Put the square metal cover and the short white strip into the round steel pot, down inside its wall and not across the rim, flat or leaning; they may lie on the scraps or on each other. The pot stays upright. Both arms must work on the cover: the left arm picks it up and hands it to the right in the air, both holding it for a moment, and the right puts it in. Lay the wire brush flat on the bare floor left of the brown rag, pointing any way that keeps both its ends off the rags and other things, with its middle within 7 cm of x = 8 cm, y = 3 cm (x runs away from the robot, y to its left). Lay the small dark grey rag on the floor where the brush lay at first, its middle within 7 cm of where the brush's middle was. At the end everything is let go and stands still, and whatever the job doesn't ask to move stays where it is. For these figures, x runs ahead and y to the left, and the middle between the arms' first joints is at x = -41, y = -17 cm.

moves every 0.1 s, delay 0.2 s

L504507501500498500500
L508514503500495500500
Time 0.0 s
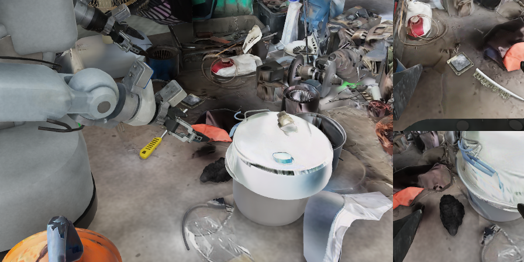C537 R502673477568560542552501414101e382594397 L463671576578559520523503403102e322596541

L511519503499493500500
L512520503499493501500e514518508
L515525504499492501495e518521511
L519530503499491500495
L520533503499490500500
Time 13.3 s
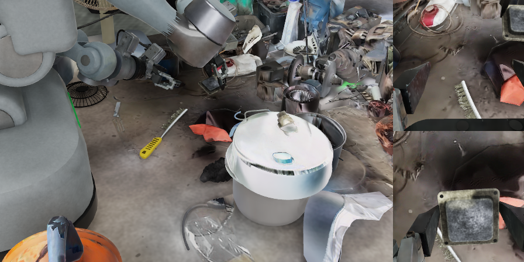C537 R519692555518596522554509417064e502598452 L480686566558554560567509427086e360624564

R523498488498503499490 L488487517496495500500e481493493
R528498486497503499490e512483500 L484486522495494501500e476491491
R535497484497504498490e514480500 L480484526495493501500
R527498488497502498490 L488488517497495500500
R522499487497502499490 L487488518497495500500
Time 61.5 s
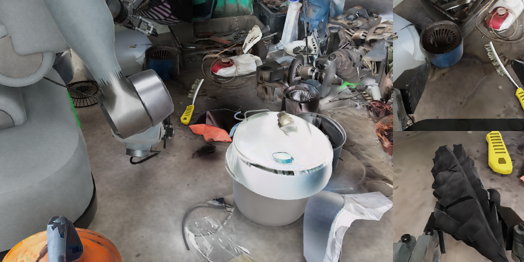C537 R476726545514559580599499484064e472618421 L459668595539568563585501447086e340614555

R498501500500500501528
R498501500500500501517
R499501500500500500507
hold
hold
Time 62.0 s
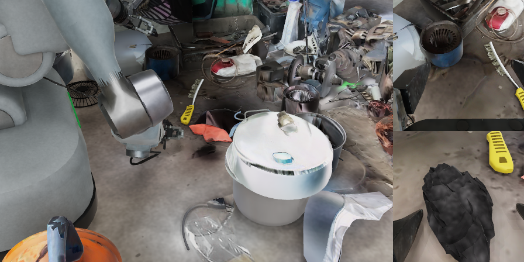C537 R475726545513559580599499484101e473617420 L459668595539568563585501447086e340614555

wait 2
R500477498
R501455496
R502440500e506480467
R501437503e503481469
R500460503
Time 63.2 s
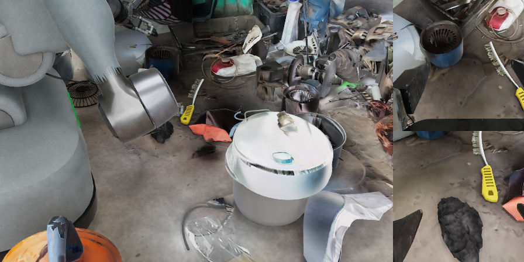C537 R475704543513559580599499484101e475610408 L459668595539568563585501447086e340614555

hold
hold
hold
hold
hold
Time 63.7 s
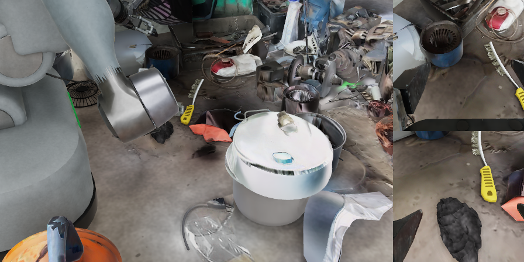C537 R476704543513559580599499484101e475610408 L459668595539568563585501447086e340614555

hold
hold
hold
hold
hold
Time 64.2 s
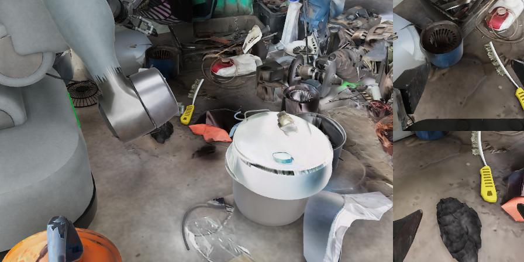C537 R476704543513559580599499484101e475610408 L459668595539568563585501447086e340614555

done
